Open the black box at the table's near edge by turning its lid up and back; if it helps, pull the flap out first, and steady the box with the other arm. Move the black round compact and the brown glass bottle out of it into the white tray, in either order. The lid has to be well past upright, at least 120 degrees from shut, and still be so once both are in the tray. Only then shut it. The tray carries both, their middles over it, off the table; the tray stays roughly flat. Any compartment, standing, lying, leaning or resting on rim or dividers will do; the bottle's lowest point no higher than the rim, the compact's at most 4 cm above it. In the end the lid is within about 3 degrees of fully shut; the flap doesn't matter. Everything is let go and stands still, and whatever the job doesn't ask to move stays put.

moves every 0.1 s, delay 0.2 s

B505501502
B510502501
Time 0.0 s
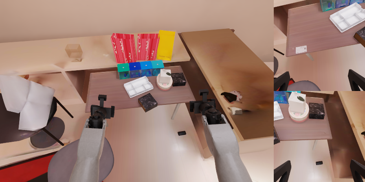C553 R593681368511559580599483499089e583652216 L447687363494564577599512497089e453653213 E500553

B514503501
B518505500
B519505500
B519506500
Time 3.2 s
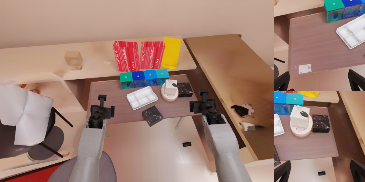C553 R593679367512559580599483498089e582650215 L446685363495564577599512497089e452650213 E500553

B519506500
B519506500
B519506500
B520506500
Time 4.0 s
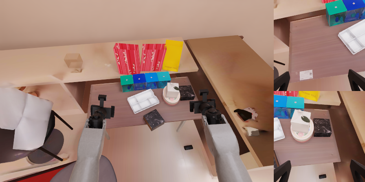C554 R591684360512559580599483498089e579656208 L444690356495564577599512497089e450656206 E500553

B519506500
B519506500
B519505500
B519505500
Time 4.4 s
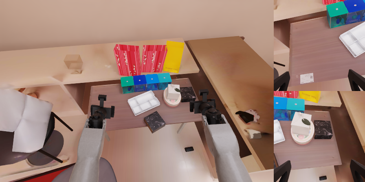C553 R590682367512559580599483498089e579654216 L444688364495564577599512496089e449654213 E500553

B519505500
B520506500
B520506500
B520506500
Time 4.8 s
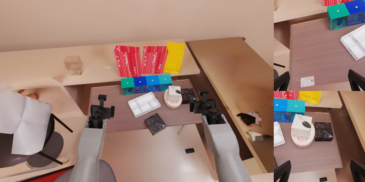C553 R592677364511559580599483499089e581649212 L445684360495564577599512497089e452649209 E500553

B519506500
B519506500
B519506500
B519506500
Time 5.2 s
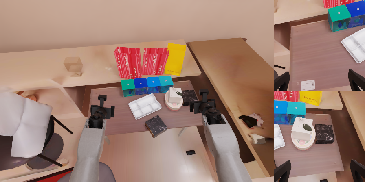C553 R592677362513559580599483497089e578649211 L445683361496564577599512495089e449649210 E500553

B519506500
B520506500
B520506500
B520506500
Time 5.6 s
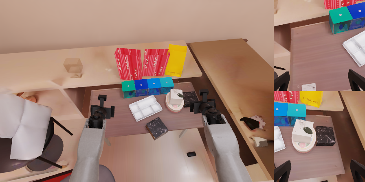C553 R589681359512559580599483498089e577653207 L442687356495564577599512496089e448653205 E500553

B519506500
B519506500
B519506500
B519506500
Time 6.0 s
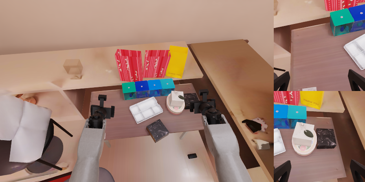C553 R592677364512559580599483498089e580648212 L445683360495564577599512496089e451649210 E500553

B520506500
B520506500
B520506500
B519506500
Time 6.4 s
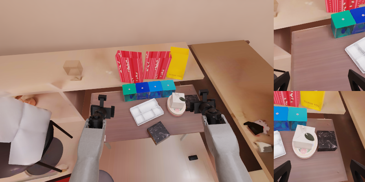C553 R589680363512559580599483497089e576651211 L442686360496564577599512496089e446651210 E500553

B519506500
B519505500
B519505500
B519505500
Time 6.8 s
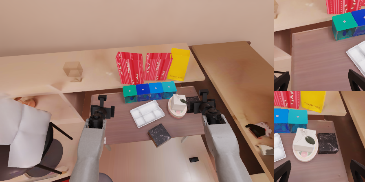C553 R592680364512559580599483498089e581652213 L446686361495564577599512496089e451652211 E500553

B520506500
B520506500
B520506500
B520506500
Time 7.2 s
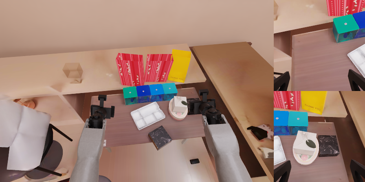C553 R590681366511559580599483499089e580652214 L444687361494564577599512497089e450653211 E500553

B519506500
B519506500
B519506500
B519506500
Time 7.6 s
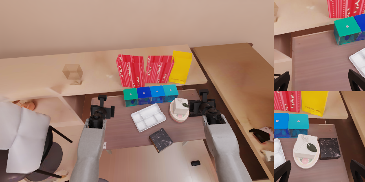C554 R595682361512559580599483498089e582653210 L448688358495564577599512496089e453654208 E500553

B519506500
B519506500
B519506500
B520506500
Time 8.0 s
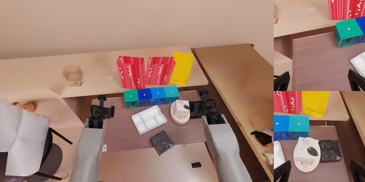C553 R591678363512559580599483498089e579650211 L445684360495564577599512496089e450650209 E500553

B520506500
B520506500
B519506500
B519506500
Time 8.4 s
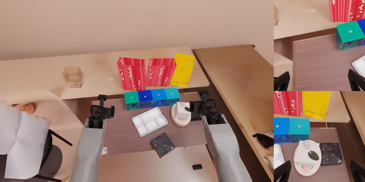C553 R592680364512559580599483498089e581651212 L446686360495564577599512496089e451652210 E500553

B519506500
B519506500
B519505500
B520505500
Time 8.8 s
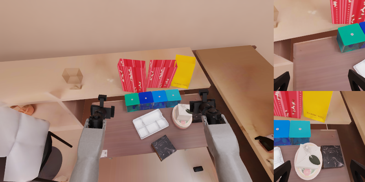C553 R595676362512559580599483498089e584648211 L449683359495564577599512496089e454648209 E500553

B520505500
B520506500
B520506500
B519506500
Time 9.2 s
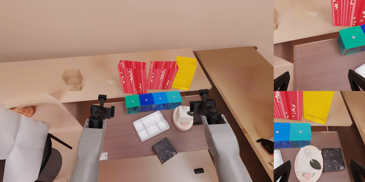C553 R592686365511559580599483498089e581657213 L445692361495564577599512497089e451658210 E500553

B519506500
B519506500
B519506500
B519506500
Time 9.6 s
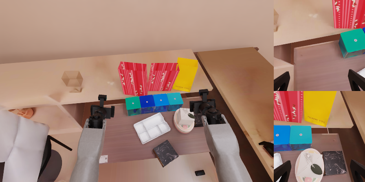C553 R592679364511559580599483499089e582650212 L446685359494564577599512497089e453651208 E500553

B519506500
B519506500
B520506500
B520506500
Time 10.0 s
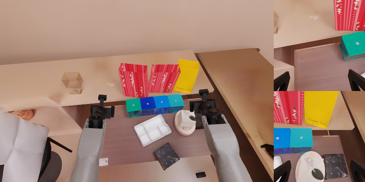C553 R593680362512559580599483498089e581651211 L447686359495564577599512496089e452652209 E500553

B520506500
B520506500
B519506500
B519506500
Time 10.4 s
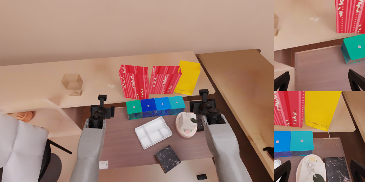C553 R592679363512559580599483498089e580651211 L445685359495564577599512496089e451651208 E500553

B519506500
B514504500
B510503500
B505502500
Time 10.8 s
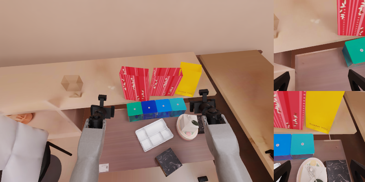C553 R593681363512559580599483498089e581653211 L447687360495564577599512496089e452653209 E500553

hold
hold
hold
R497507487500500505500
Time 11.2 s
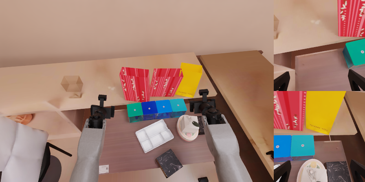C553 R593681362512559580599483498089e581653209 L447687359495564577599512496089e452653209 E500553

R493514474500501510500
R492521464500502512500
R490521471499501509500
R489519473499500509500
R491514473501500511500
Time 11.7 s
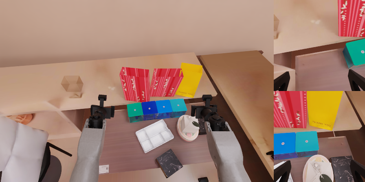C553 R593686353507560580600494496089e578653202 L447687359495564577599512496089e452653209 E500553

R492515468501501512500
R494517472499501508500
R492519472499501509500
R492516472501501511500
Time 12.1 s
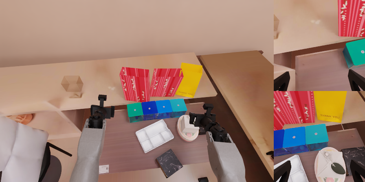C553 R589691343499559581600507495089e574652193 L447687359495564577599512496089e452653209 E500553

R492517467501502512500
R494517472499501508500
R492517472499501509500e498494477
R491515472500501511500e500493476
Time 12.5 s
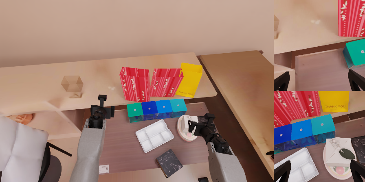C553 R586698333492558581598521494089e571650183 L447687359495564577599512496089e452653209 E500553

R492518467500501511500
R495518472499501508500
R497517473499501508500
R492517471500501511500
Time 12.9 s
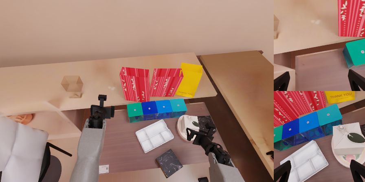C553 R582703323485556582594534493089e569648175 L447687359495564577599512496089e452653209 E500553

R491518467500501512500e501491476
R495519471499502508500e505492480
R495519471499501508500
R494517471500500510500
